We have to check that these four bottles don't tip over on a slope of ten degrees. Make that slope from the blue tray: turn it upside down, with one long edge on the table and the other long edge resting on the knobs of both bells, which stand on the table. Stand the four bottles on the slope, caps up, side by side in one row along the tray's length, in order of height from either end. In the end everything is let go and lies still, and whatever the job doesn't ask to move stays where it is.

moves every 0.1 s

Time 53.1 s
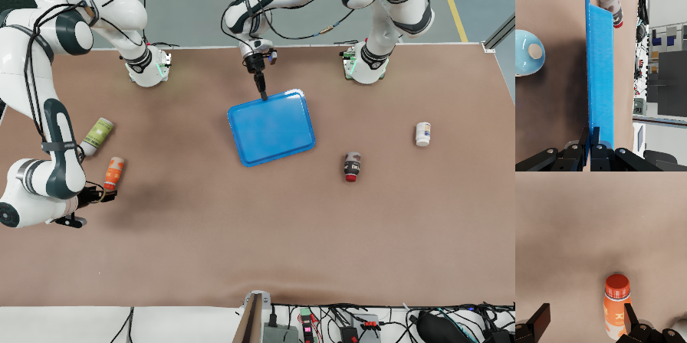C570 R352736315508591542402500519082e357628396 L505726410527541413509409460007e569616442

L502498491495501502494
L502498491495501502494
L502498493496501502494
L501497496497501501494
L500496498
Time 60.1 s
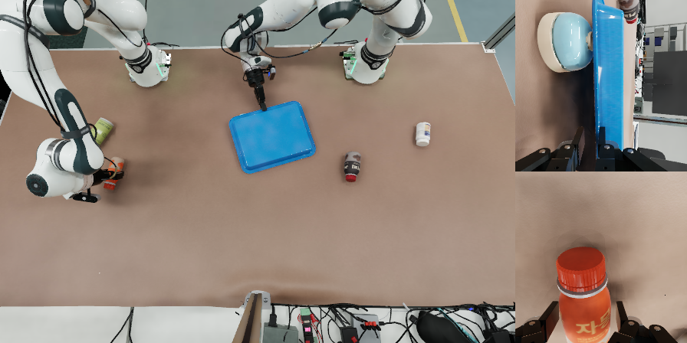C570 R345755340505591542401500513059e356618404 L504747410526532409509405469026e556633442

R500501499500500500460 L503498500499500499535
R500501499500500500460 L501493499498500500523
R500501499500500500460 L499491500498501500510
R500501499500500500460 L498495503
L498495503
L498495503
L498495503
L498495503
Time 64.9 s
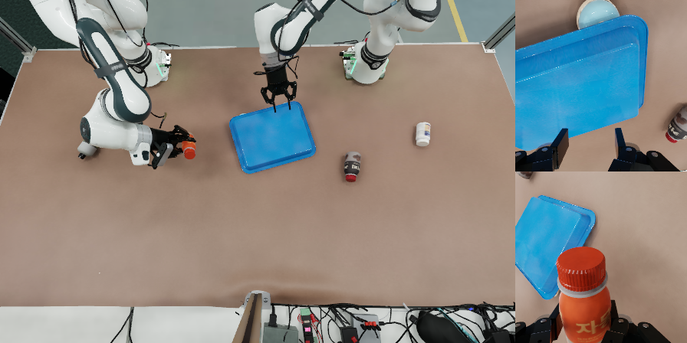C570 R435722356558578522444558441051e369596431 L523721394520584450598481508054e602593450

R534484517490494492490 L508485481502485509500
R536484517489494491490 L509485481502484510500
R541483517488493490490 L509485480503483510500
R532485516490494492490 L508485482502486509500
R533485516489494492490 L508485481502485508500
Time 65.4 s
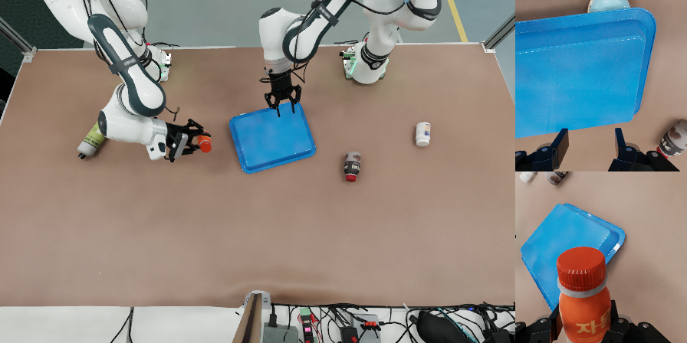C570 R450721360565573519456557431051e372596432 L526720388520588457597490523054e605592450

R536485515488495491490 L508485481502484509500
R541485516487494490490 L509485479503483509500
R533487515490495493490 L507485481502486508500
R534487514489495493490 L507485480502485507500
R537487513488495492490 L507485481503484507500
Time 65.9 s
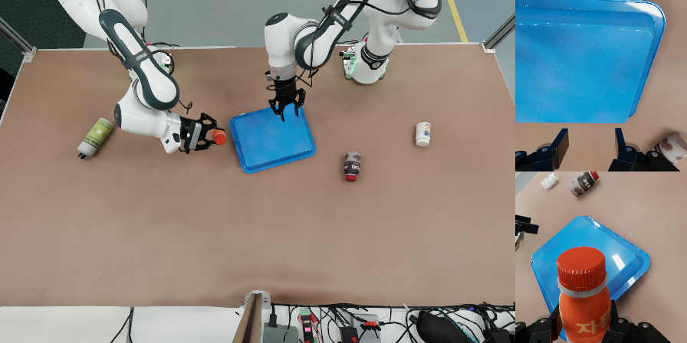C570 R464718364571568515467552421051e375596433 L530719384519592464593496537054e607591451

R542488513487494490490 L507485480504483508500
R534491512490495492490 L505485481503485507500
R536493511490495492490 L504484479503485507500
R539493509489495491490 L504484479503484507500
R546492508487495490490 L504484477504483507500
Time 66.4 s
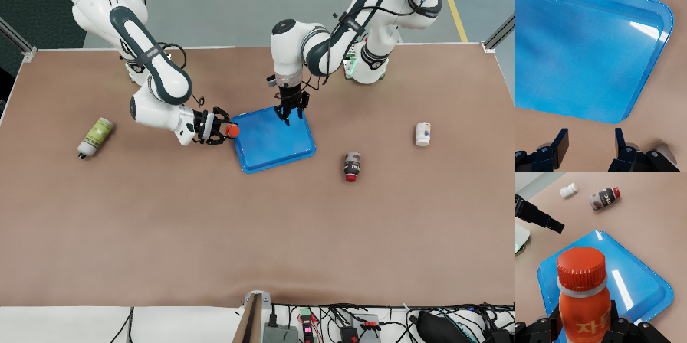C570 R477717369577563511478543412051e377597433 L533718379517595472585500552054e608591450

R540492505490496491490 L503485479503485506500
R542494504489496491490 L504485479503484506500
R545497502489496490490 L504485479504483506500
R549499502487496490490 L505485477505481506500
R552505502487496490490 L508484474506478506500
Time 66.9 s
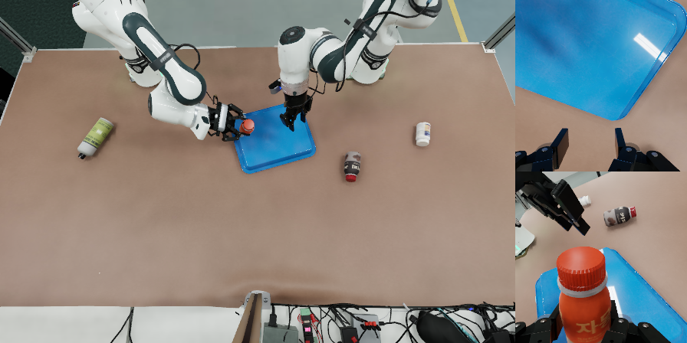C570 R492718372582556508487532406051e381600429 L536716373515597480575503566054e609591449

R554509501488496490490 L510485472507476505500
R545507499490497491490 L507487476507479504500
R541511497491498492490 L507488475508478504500
R539514494492498492490 L506490474510475504500
R529508494494499494490 L507491470512472504500
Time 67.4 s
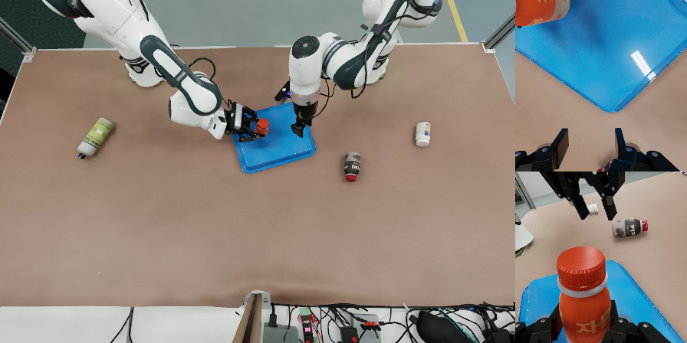C570 R505725374586550506494522403051e387607420 L542712366513598489555502583054e610592447

R521501494496500496490 L507492467513471504500
R513494493497501497490 L507494466514470503500
R509488493497501497490 L507496468514470503500
R507485494498501497490 L509498472514471502500
R507485496498501498490 L510500475514471502500
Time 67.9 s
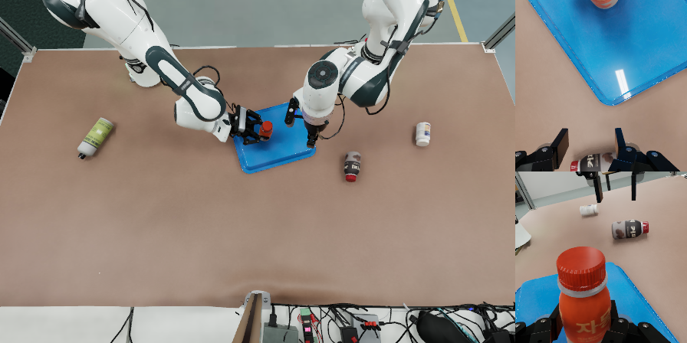C570 R509727373587549506495520402051e389611416 L549711356512599506524492597054e611594438

R506487498 L514502480514471501500
R503491500 L516504484514471500500
R500494501 L518506487514472499500
R497497501 L519506490514472498500
R496497500 L520507491514472497500
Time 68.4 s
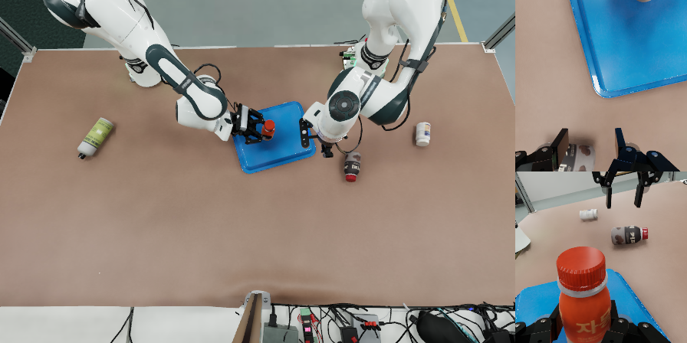C570 R511725373588548505495519402051e389611416 L559714353509597522490479597054e612597430

R496498500 L520507491514472497500
R496498500 L520507490515473496500
R496499501 L521507490515473496500
R497500502 L521507489515473495500
R497501503 L520507489515473494500
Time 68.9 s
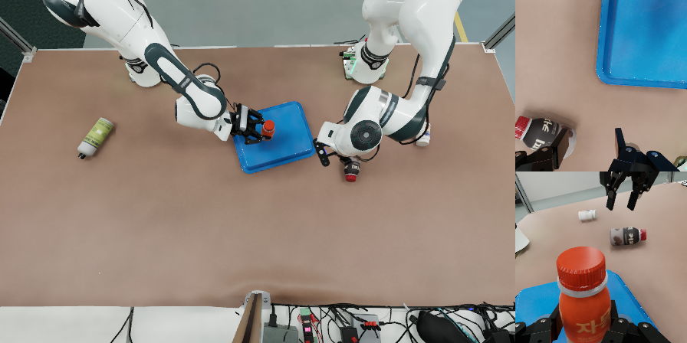C570 R510724372588548504495519402051e388610416 L570717352506593537459468585054e614601423

R498501503 L520507489515474493500
R498500503 L520507489515474492500
R499499502 L520507489515474492500
L520507489515475491500
L521510488515475491500
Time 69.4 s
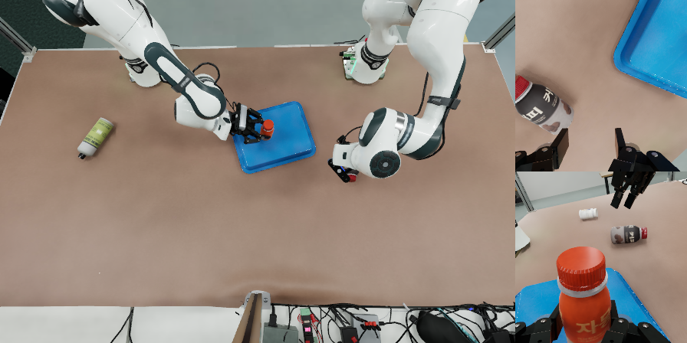C570 R509724373587548505495519402051e388610417 L581721351504585552432464564054e616607415

L521512486516476490500
L521517484516476489500
L520520482515477489500
L512517483512483492500
L509516484511486494500
